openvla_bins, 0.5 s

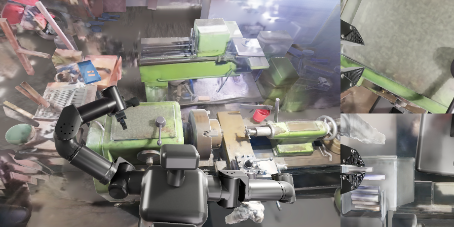R 452 589 1403, -3 56 83, -7 -83 56, 9. L -296 78 1193, -3 57 82, 48 73 -48, 39. Camera 1154, 2 -56 -83

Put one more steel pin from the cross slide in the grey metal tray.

128 130 131 128 129 129 60 128 128 128 128 128 128 99
